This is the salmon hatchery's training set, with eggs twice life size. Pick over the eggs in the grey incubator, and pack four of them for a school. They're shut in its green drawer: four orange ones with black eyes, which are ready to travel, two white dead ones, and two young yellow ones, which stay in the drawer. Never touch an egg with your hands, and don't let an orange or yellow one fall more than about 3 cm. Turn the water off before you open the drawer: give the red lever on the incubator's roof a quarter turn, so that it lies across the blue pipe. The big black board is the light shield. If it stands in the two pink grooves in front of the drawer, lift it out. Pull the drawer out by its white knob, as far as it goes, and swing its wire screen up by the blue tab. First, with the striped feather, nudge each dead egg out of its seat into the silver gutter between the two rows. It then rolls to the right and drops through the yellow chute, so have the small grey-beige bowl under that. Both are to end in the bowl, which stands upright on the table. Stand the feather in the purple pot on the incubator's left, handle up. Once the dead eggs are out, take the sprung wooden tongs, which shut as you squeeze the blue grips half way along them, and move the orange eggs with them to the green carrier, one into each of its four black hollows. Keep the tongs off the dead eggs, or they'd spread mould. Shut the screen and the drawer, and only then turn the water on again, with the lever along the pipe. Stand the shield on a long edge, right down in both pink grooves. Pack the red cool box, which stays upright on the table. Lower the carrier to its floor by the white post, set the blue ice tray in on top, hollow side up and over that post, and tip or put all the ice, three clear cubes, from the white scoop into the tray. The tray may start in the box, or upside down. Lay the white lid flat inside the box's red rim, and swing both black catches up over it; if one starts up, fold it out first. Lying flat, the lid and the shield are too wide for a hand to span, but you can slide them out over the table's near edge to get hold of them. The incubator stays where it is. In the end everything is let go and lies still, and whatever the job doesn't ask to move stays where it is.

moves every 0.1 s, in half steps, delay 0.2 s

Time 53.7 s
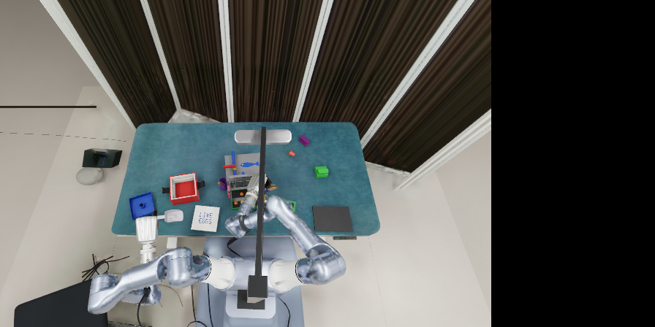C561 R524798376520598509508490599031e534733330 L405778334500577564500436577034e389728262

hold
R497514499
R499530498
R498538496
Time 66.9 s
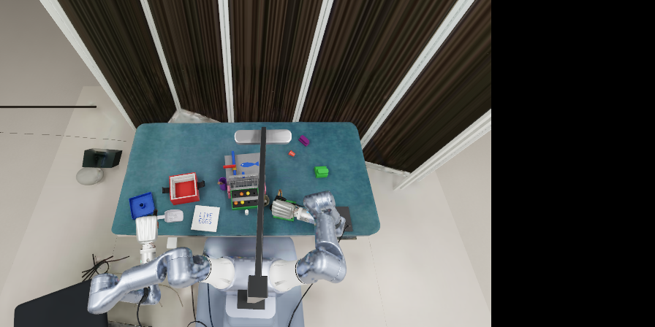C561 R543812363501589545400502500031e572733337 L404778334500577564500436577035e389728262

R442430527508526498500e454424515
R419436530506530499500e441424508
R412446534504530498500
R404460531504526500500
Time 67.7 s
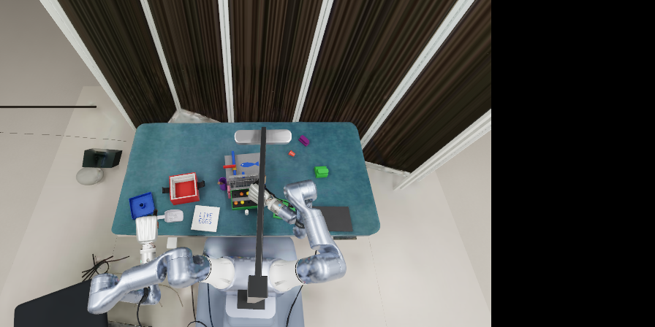C561 R516793377523584550407503537031e549715337 L404778334500577564500436577035e389728262

R403508525509522500500
R438508511504512500500
R475504499
hold
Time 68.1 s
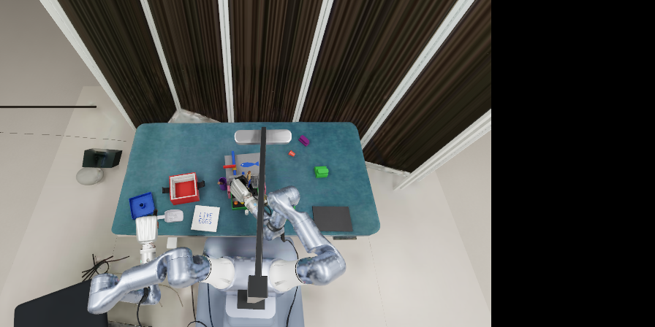C561 R499794381530581551413501549031e537717333 L404778334500577564500436577035e389728262

hold
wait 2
R498514501
R498532501
R500538500
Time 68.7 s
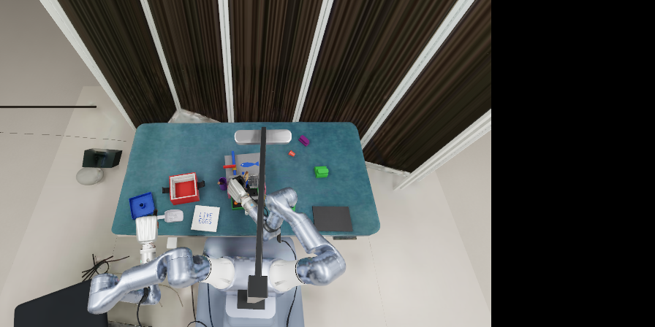C561 R499795381530580551413501550031e535719332 L404778334500577564500436577035e389728262

R502534499
R502518499498500501476
R502510499498500501476
R502502499500500500489
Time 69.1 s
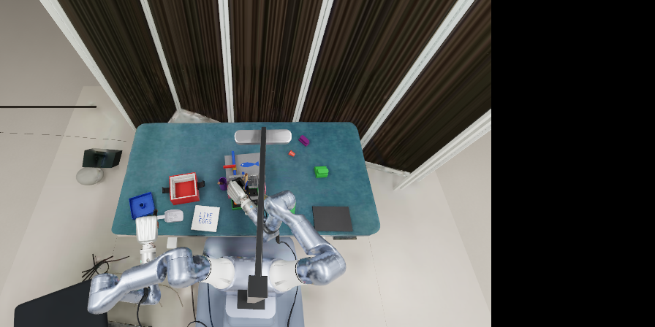C561 R499801381530581551413501550025e535723332 L404778334500577564500436577035e389728262

R503502501500502500493
R502502499500502500493
R502502499500500500493
hold
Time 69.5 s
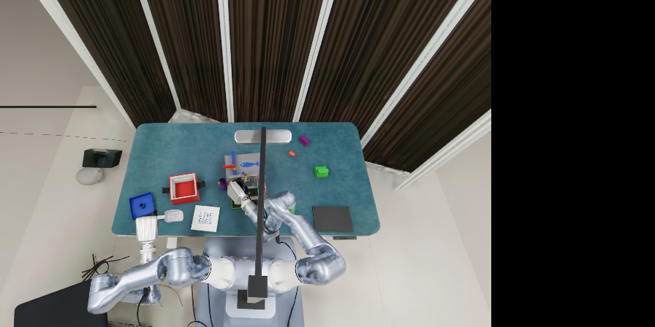C561 R499801381530581551413501550021e535724332 L404778334500577564500436577035e389728262

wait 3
R503482501
R502464499
R507452496498500501490
R514452493
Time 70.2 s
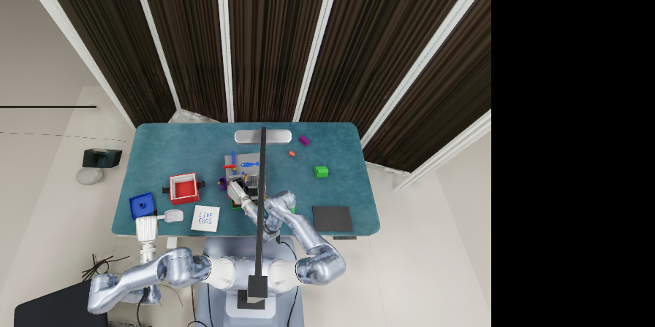C561 R499798381531581551413502550021e536721332 L404778334500577564500436577035e389728262

R552466478494500505490
R583482464488498508490
R609504458487500505490
R611514457488500504490
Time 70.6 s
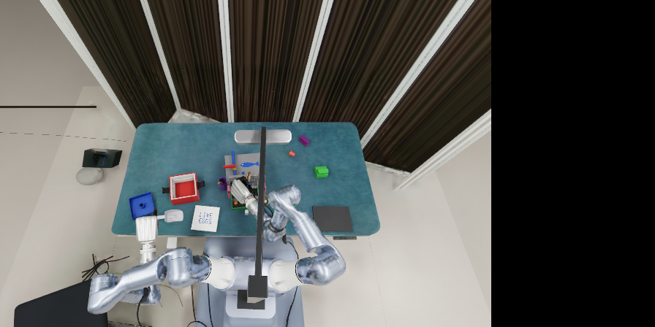C561 R508792377527584547413500549021e541716335 L404778334500577564500436577035e389728262

R610526455490500503490
R608532456490500503490
R605538455490500503490
R606540457492500502490e598558502
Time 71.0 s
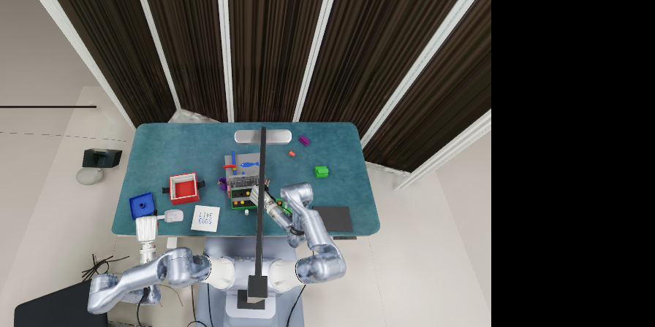C561 R529796368523588541412501548021e555721338 L404778334500577564500436577035e389728262

R607544463494502501490e612554495
R611546470495504503490
R605548487502504499490
R601550496507504496490
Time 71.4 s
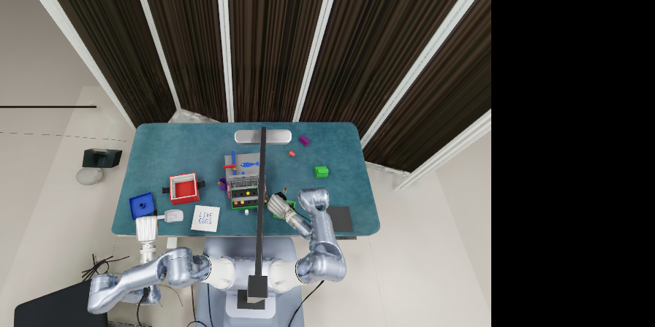C561 R550805360521591535412501548021e571732337 L404778334500577564500436577035e389728262

R558530500e564522476
R519510502e539500489
R500496504
hold
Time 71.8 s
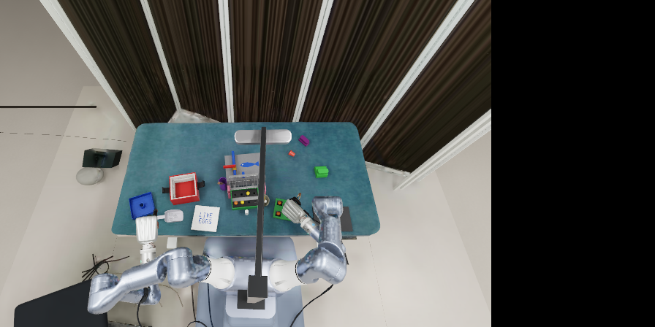C561 R562811359523590538413501550021e583738333 L404778334500577564500436577035e389728262

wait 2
R499516503
R497532504
R496536502
R496528502e519514488
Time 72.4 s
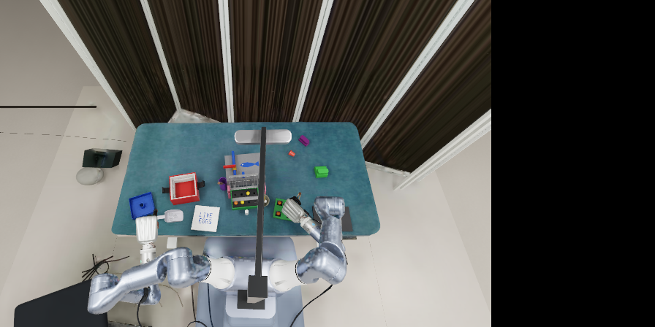C561 R562814360523590538413501550021e585739333 L404778334500577564500436577035e389728262

R498516501e520504490
R501504502
R502498504500500500520
R501500502500500500520
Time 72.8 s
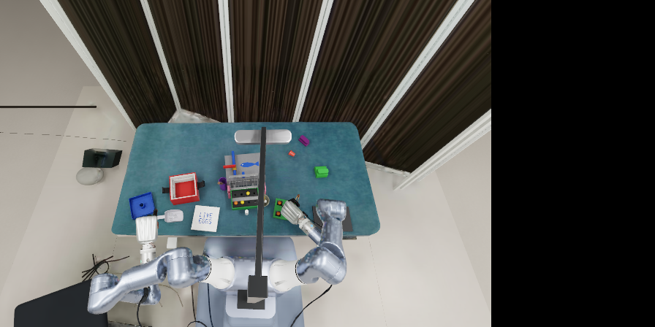C561 R562818360523590538413501550021e587741331 L404778334500577564500436577035e389728262

R500500500500500500513
hold
hold
hold
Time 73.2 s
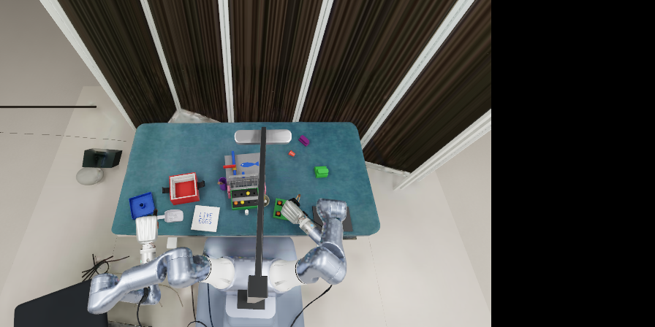C561 R562818360523590538413501550031e587741331 L404778334500577564500436577035e389728262

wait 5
R498480501
R498460501
R493450504499502503500
R487452502497506504500e510456511
R454450508494512505500e493452517
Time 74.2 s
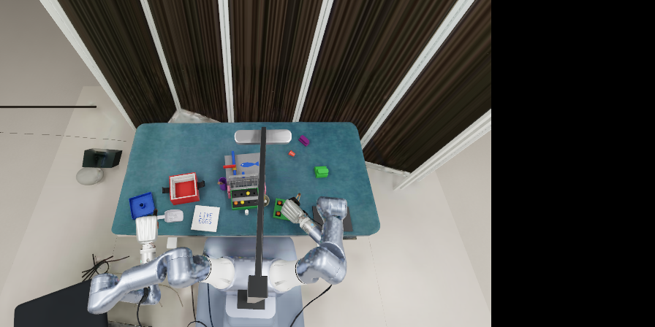C561 R562812359523590537414501550031e586736333 L404778334500577564500436577035e389728262

R422448515489520510500
R395456518488520513500
R386468518488518511500
R381476518489518510500
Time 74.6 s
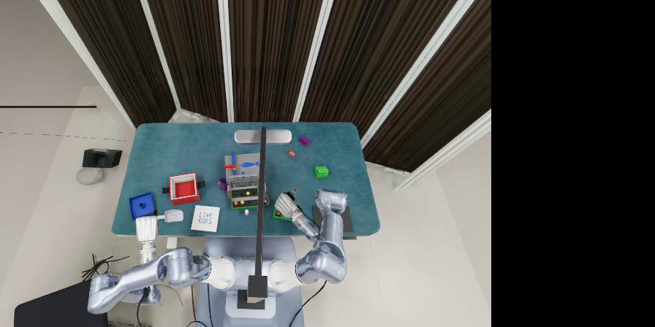C561 R549802363523593530420501560031e580728337 L404778334500577564500436577035e389728262

R380476516489518510500
R384480510491520509500
R386482511495522507500e420514498
R386490511496526506500e410528487
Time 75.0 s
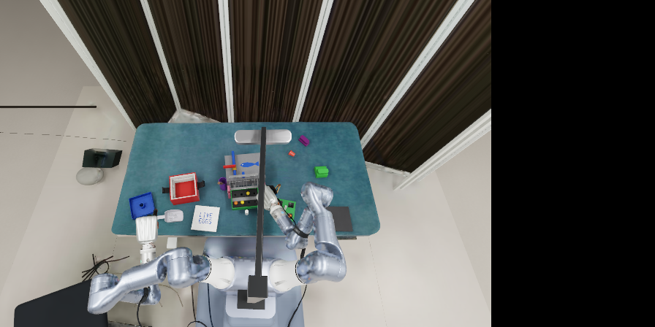C561 R527798366523595520430502571031e565726339 L404778334500577564500436577035e389728262

R386494511496528506500
R392502508499526503500
R396508508503526501500
R438508502501516502500
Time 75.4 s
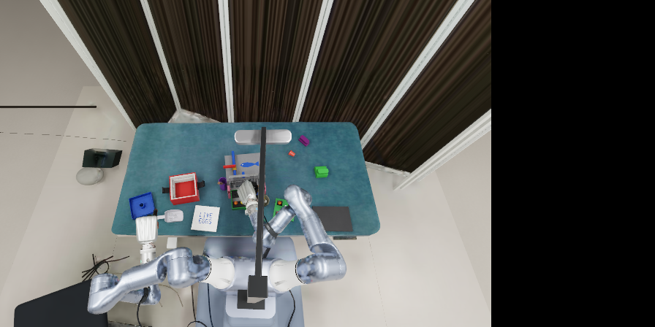C561 R506796369524596514444502583031e548729336 L404778334500577564500436577035e389728262

R478504500
hold
hold
hold
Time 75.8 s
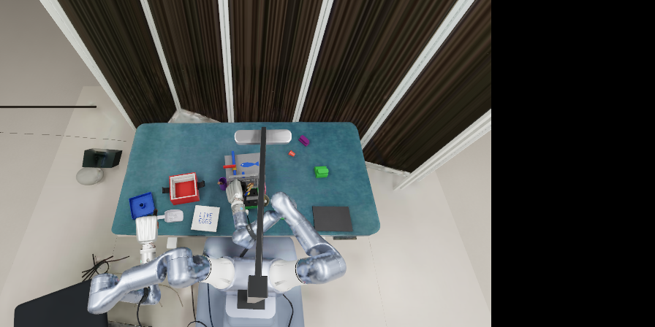C561 R498797369524596513449501586031e538733332 L404778334500577564500436577035e389728262

hold
R500516500
R500532500
R501538497
R502534499
R502520499499500498476
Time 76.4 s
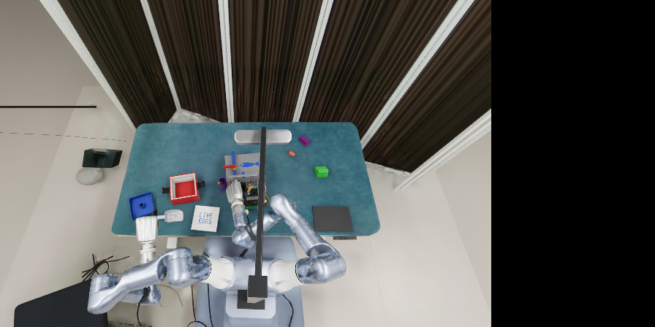C561 R498802370524596513450501587031e538734331 L404778334500577564500436577035e389728262

R502508499499500498476e492494497
R502500499500500500489e493492499
R500500500502498499493
R500500500502498499493
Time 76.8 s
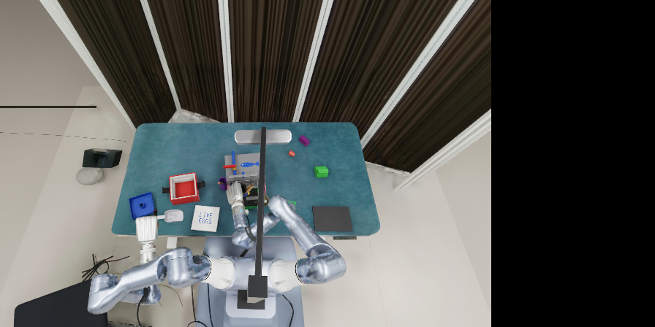C561 R498804370524596513450501587021e537736330 L404778334500577564500436577035e389728262

R499500498500500500493
hold
hold
hold
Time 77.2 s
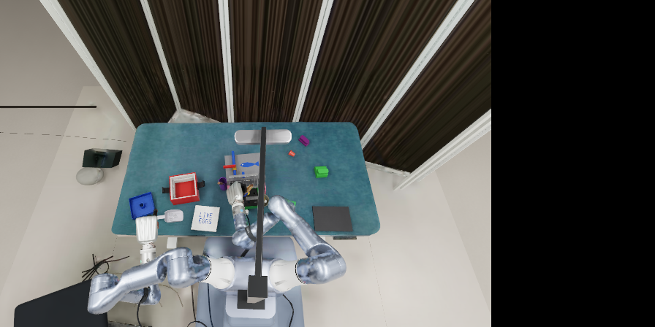C561 R498804370524596513450501587021e537735330 L404778334500577564500436577035e389728262

hold
R500482500
R500464500
R506454504
R513456504
R549468509
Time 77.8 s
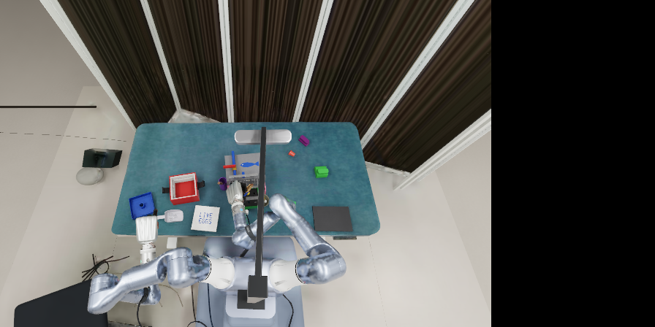C561 R499799369524596513450501586021e539732332 L404778334500577564500436577036e389728262

R582476512
R607494517502502499490
R610506518
R613518514502502499490
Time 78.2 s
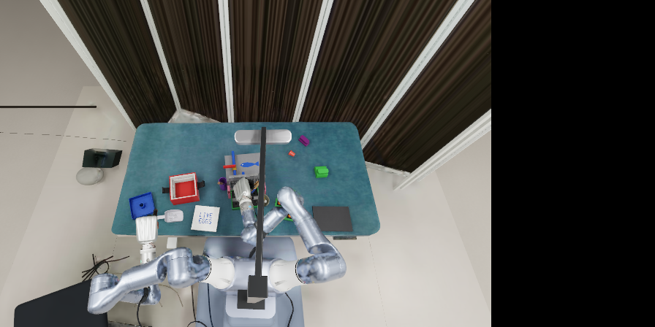C561 R511794371523596514450500586021e548728336 L404778334500577564500436577036e389728262

R613520514504502500490
R612526512
R612530512503504496490e568500501
R608536510503504496490e563506495
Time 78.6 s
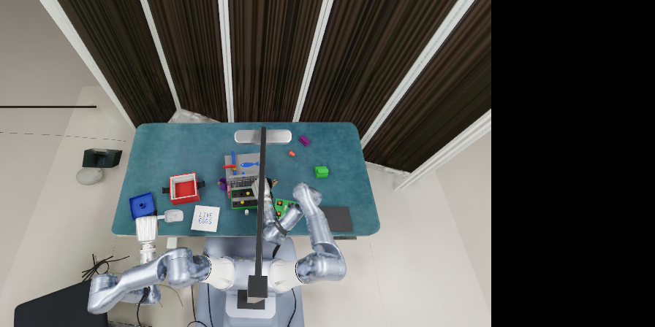C561 R533798374522596516451497587021e564728339 L404778334500577564500436577036e389728262

R607538508
R609542503
R609542498500500496490
R604542483495498494490
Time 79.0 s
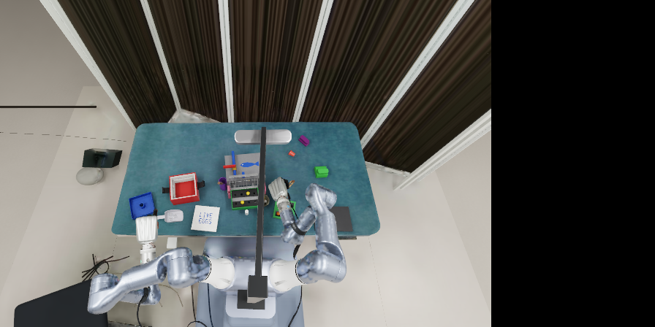C561 R553805376522596517452496587021e577729337 L404778334500577564500436577036e389728262

R601542473490496494490
R562524482494496496490
R529508494
hold
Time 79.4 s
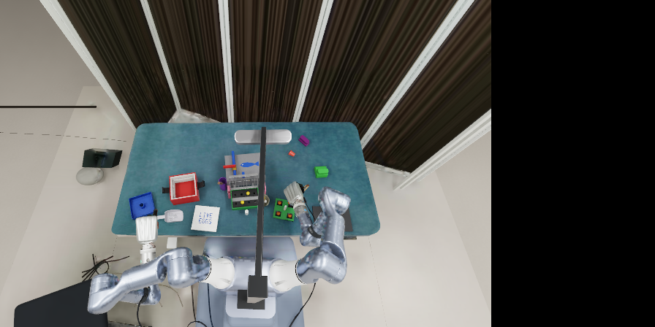C561 R571813372525596513450501587021e587730335 L404778334500577564500436577036e389728262

hold
hold
hold
hold
hold
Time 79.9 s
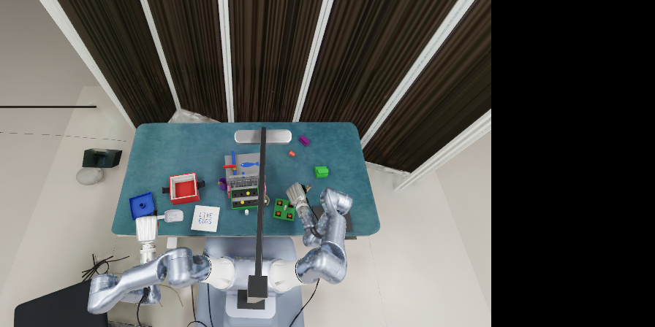C561 R570813372524596514449501586021e588730334 L404778334500577564500436577036e389728262

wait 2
R498516501
R496532500
R495536498
R496530497
R499516498
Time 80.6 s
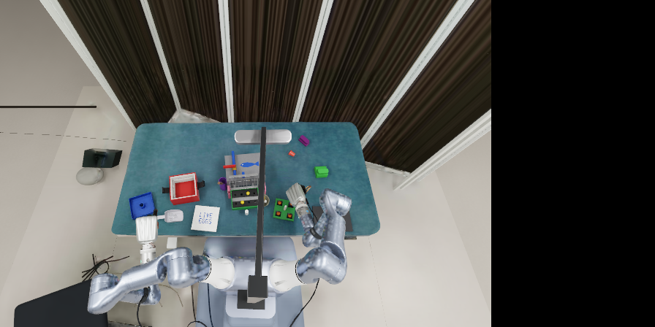C561 R570817373525596514449501586021e588733334 L404778334500577564500436577036e389728262

R499508498
R499502498500500500520
R499502498500500500520
R499502498498500501513
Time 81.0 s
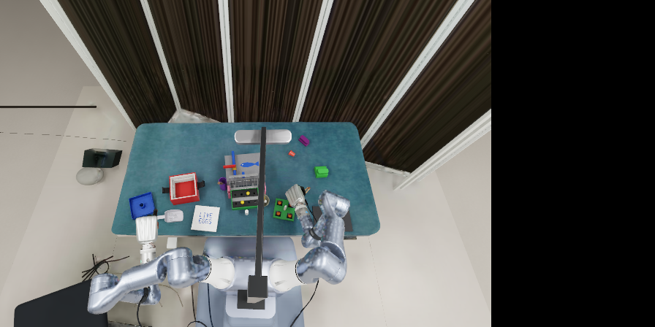C561 R570819373525596514449501586021e587735333 L404778334500577564500436577036e389728262

hold
hold
hold
hold
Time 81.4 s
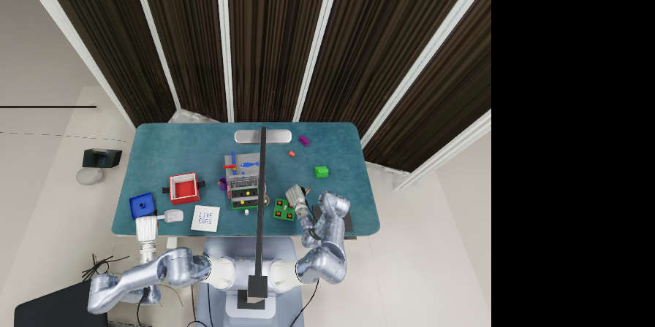C561 R571819373524596513450501586031e588734333 L404778334500577564500436577036e389728262

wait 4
R498482501
R498462501
R504458503500504504500
R511466503500506509500
R528478506496512518500
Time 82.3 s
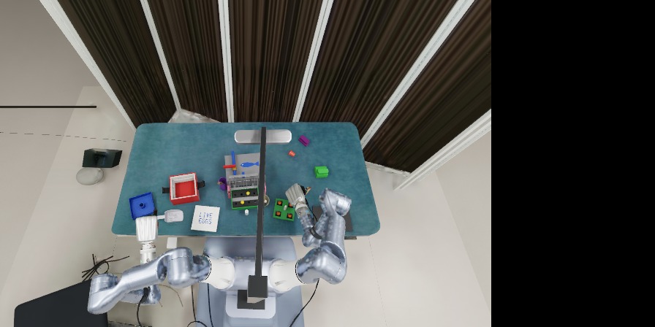C561 R570814372523597512450501587031e589730334 L404778334500577564500436577036e389728262

R539484510493516526500
R557494511492520529500
R562502511492518529500
R572510513491518527500
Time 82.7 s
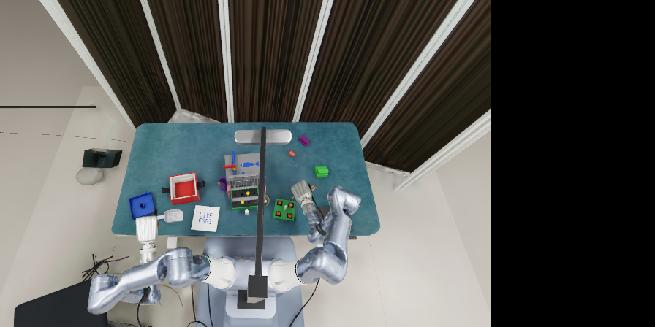C561 R576811374505600506459496591031e596723332 L404778334500577564500436577036e389728262

R575514515491518527500
R580518515493518526500
R582522515493518526500
R581526513491518527500
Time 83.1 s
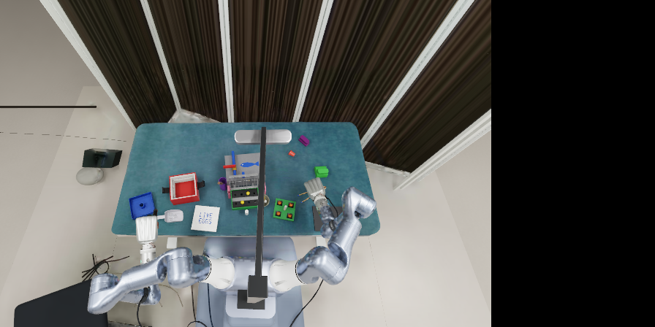C561 R588814377483598501473494596031e605718326 L404778334500577564500436577036e389728262

R579528514490518525500
R573530515492518524500
R567532513493518526500
R556540509491518527500
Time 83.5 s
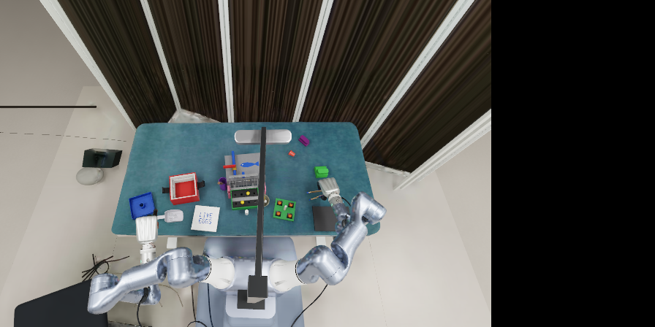C561 R603819379461592498487496599031e610719321 L404778334500577564500436577036e389728262

R551544508491518527500
R530546505495510516500
R518548500
R501540497
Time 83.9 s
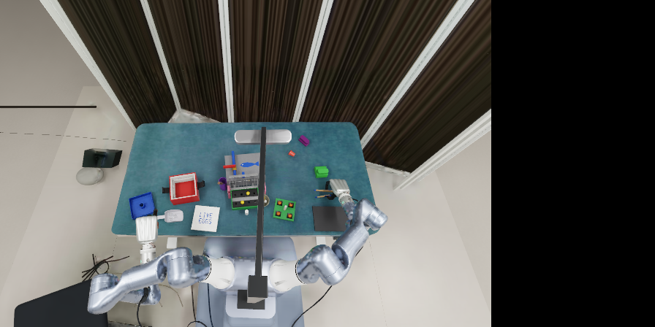C561 R612827381445583499499500600031e613726317 L404778334500577564500436577036e389728262

R501530497
R501516497
R501508497
R501504497500500500516
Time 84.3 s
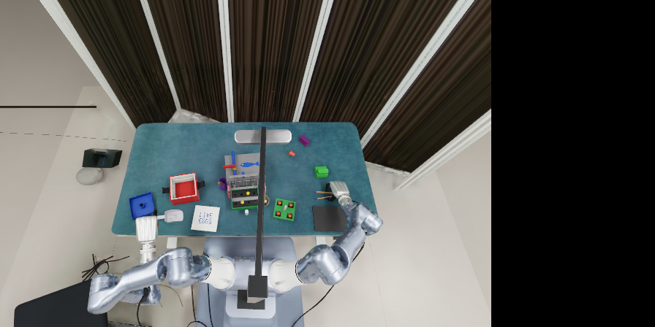C561 R612832381445583499498500600031e612732317 L404778334500577564500436577036e389728262

R501504497500502500516
R500504496498502501510
R500504496498500501505
hold
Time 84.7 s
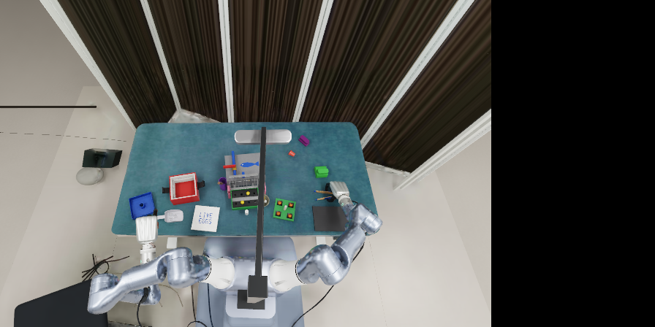C561 R612833381445583499499500600043e612733316 L404778334500577564500436577036e389728262

hold
hold
hold
hold
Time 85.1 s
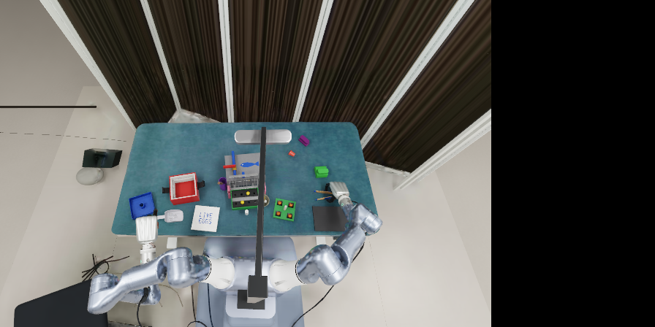C561 R612833381445583499499500600044e612732316 L404778334500577564500436577036e389728262

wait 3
R507476501
R514452502
R504436507507490496500
R485434510510480493500
R452442511512472489500
